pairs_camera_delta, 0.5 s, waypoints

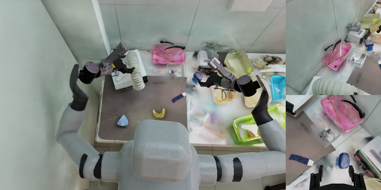R 326 -89 1163, -49 -20 85, 67 -72 21, 58. L -74 -159 1080, 58 -27 76, 58 80 -15, 71. Camera 1202, -1 -35 -94

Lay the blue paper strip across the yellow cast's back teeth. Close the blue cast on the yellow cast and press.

R: position x=-31 y=+14 z=+16 rotation rx=-4.9 ry=+0.6 rz=-25.0 grip=-8 | L: position x=+55 y=+28 z=-17 rotation rx=-13.4 ry=-8.8 rz=+26.3
